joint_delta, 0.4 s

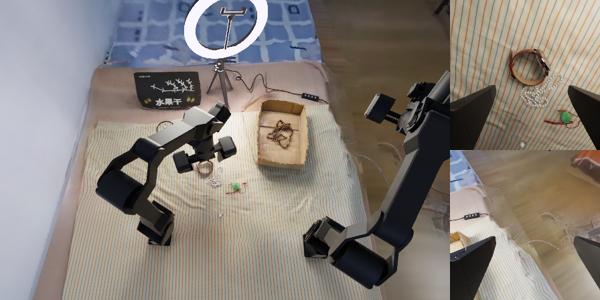R joints -31 66 77 -55 -1 -3, 271 -387 301, 63 -36 -69, -47 -88 3, 86. L joints -27 87 55 -57 0 -53, 220 114 61, 1 -2 -100, 43 -90 2, 80. Camera -138 40 831, 47 2 -88, 7 -100 2

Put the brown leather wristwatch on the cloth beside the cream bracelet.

L517519497518496475501
